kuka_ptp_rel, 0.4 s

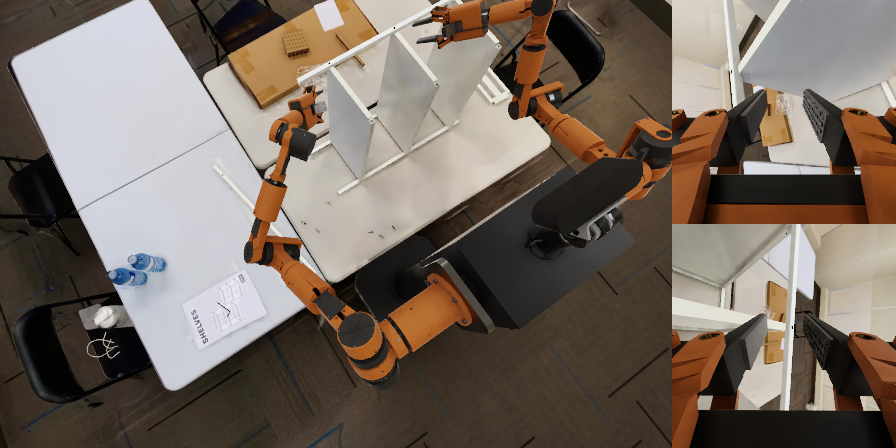R joints 153 -74 -87 -90 41 105 -90, 646 -263 580, 68 42 -60, 64 6 77, 40. L joints -139 -78 137 -97 -44 71 60, 656 83 502, 45 -61 -66, -71 20 -67, 41. Camera 106 378 1400, 21 -13 -97, -54 -84 0

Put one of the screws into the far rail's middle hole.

R: PTP_REL {A1 -6.38, A2 -0.24, A3 4.84, A4 -13.86, A5 13.64, A6 5.81, A7 -3.50}
R: GRIP(41.6)
L: PTP_REL {A1 3.29, A2 3.52, A3 3.47, A4 0.14, A5 -1.12, A6 4.78, A7 6.83}
L: GRIP(36.6)
